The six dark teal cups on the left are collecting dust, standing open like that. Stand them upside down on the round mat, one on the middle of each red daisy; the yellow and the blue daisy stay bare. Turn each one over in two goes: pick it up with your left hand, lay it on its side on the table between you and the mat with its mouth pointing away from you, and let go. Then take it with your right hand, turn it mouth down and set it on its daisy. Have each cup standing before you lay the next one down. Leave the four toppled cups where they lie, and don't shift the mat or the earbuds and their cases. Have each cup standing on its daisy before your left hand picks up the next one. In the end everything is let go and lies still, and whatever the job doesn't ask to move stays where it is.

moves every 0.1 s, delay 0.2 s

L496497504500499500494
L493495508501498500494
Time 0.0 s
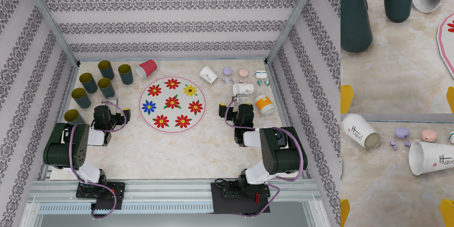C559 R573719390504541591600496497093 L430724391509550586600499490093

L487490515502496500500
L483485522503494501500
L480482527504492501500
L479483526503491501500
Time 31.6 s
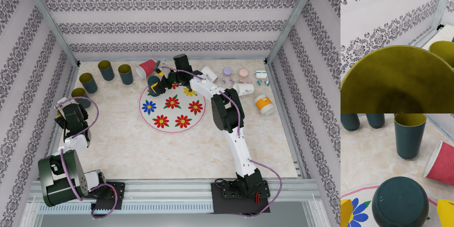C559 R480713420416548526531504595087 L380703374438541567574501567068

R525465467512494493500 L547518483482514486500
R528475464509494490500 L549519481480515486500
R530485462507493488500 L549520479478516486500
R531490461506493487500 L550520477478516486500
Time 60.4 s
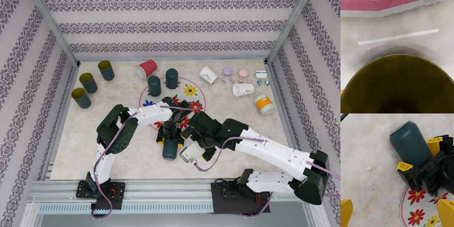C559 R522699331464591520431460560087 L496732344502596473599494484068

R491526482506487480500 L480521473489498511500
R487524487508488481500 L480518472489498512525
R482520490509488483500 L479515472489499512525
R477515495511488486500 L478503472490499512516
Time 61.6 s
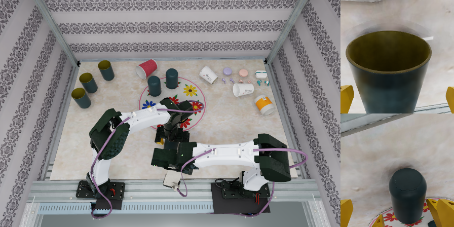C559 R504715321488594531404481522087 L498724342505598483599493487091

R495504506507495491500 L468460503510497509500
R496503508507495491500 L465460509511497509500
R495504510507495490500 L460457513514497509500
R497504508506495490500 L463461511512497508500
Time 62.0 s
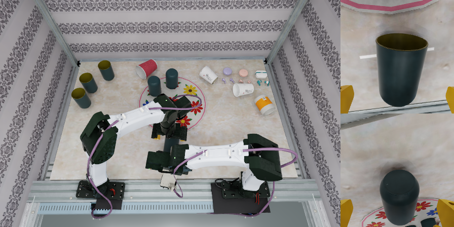C559 R500716323491593536403484517087 L494713345503600496599496489091

R499503508505496490500 L461461514512497507500
R501501508505497490500 L459461516512497508500
R502501509505498490500 L458460517513498508500
R505502507504498489500 L462463513512499508500
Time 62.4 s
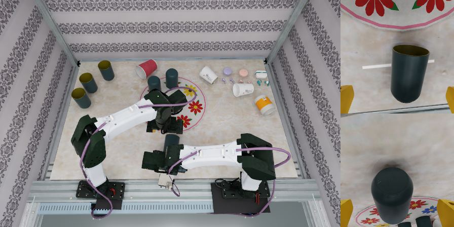C559 R498717325492592539402486514087 L490705350504600507600497492091

R508503507503499489500 L465467509509500508500
R509503506503499488500 L467471507507500508500
R510503506502499488500 L468474505505500508500
R511503506502499488500 L469476503504500507500
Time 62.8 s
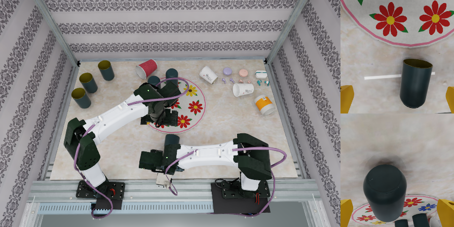C559 R496716326492591541402486513087 L485696357503598519600498494091

R513503505502500488500 L471477500504500507500
R513503505502500488500 L473479498503500507500
R513503505502500488500 L475481497503500507500
R512504507502500488500 L477484495502500506500
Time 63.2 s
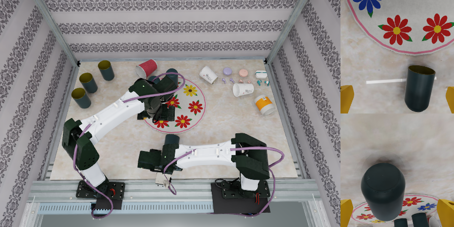C559 R495716327494591542402487512087 L482692360503597523600499494091

R512504508501501488500 L478486494501500506500
R512504507501501491500 L479487493501500506500
R511505505500500493500 L479487492501500506500
R510504502500500494500 L480488492501500506500
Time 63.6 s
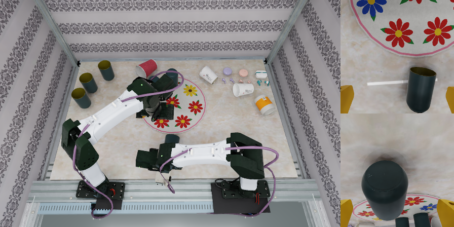C559 R495717329499590543401493513087 L481691361502597524600499494091

R510504501500499494500 L480488492501500506500
R509504500500499494500 L482489493500499505500
R509504500500500494500 L486494494499499504500
R509504500500500494500 L491499496499500504500
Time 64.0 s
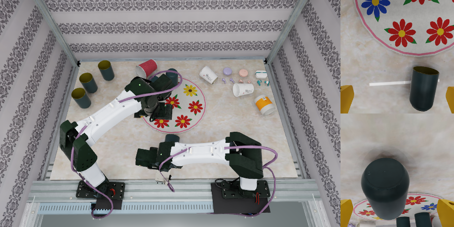C559 R496717329500590543401493514087 L479689361501597525600501494091

R509504500500500494500 L495503497498500503500
R509503500500500495500 L499503498
R507501500500500496500 L501502499
R504500500 L502502500
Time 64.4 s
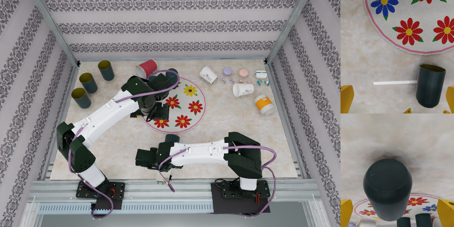C559 R497718330502590543401496513087 L476687360497597525600504494091

R503500500 L502502501
L502502501
L502502501
L502502501
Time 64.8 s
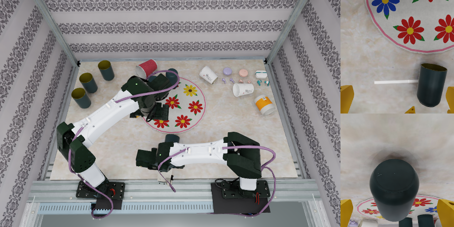C559 R498718329505590543401499513087 L476687359497597525600505494091

L502502501
L502502501
L502502501
L502502501
L502502501
L502502501
R500507506 L502502500
R501515512
R502526520500501501500
R503537523
R502539519
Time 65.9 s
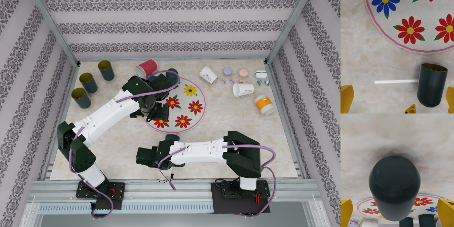C559 R499719332506590543401499514087 L476688359496597524600505494091

R498535515500499502500
R495525509500499504500
R494519506500499504500
R496513502500499503500
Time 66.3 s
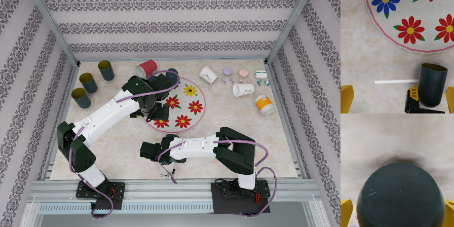C559 R501729338508590543401501516087 L476688359496597524600505494091

R497510500
R500509498500499501494
R501508498499499501494
R501508498499499501488
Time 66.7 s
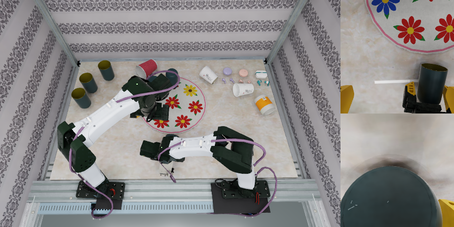C559 R499730340506590544401499516086 L476688359496597524600505494091

R502508497499499501488
R501497498499500501488
R499485498499500501488
R498469499499500501488
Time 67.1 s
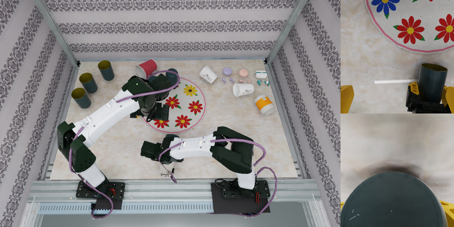C559 R500732340506590544401499515070 L476688359496597524600505494091

R498455499499500501488
R497452499500500502494
R500454498500500503494
R503466497500500502494
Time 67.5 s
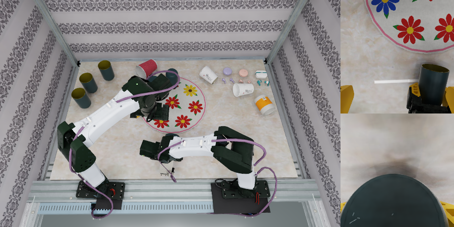C559 R500728340507590543401500515067 L476688359496597524600505494091

R504476497499500501504
R502481497
R499481498
R498481498
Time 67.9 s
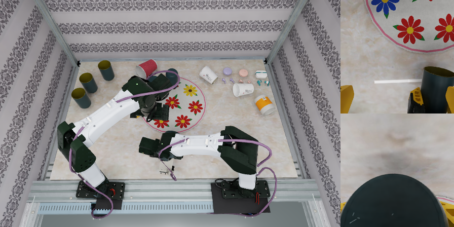C559 R500723340507590543401501515067 L476688359496597524600505494091

R497481499500500503500
R498484499500500503500
R499489498
R500496498
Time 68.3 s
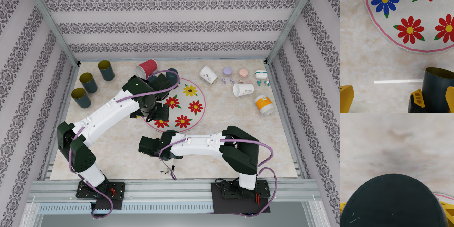C559 R500720340506590543401500515067 L476688359496597524600505494091

hold
hold
hold
hold
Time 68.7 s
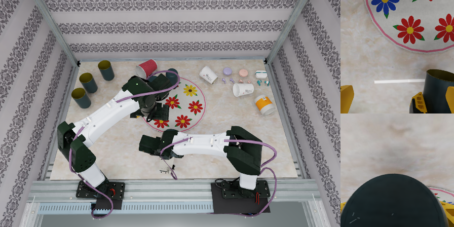C559 R500718340506590543401499515067 L476688359496597524600505494091

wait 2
R500499500500503504500 L495501502501500499494
R501498500500506507500 L491502504502499499494
R502495500499511512500 L484503506503499499500
R503493500498514516500 L479501508506498498500
R504492503497518519500 L474497511509498496500
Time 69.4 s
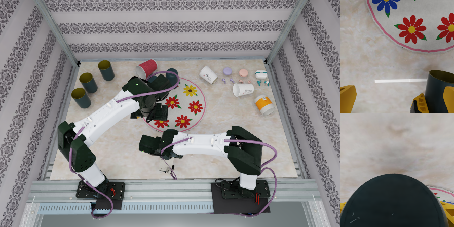C559 R500717339504590543401497517067 L475690360495597523600506495086

R503492505496520521500 L471494513511499495500
R501493509495520522500 L468494516513498496500
R500493512494520523500 L468496518513498497500
R497493518493520523500 L466499519514498497500
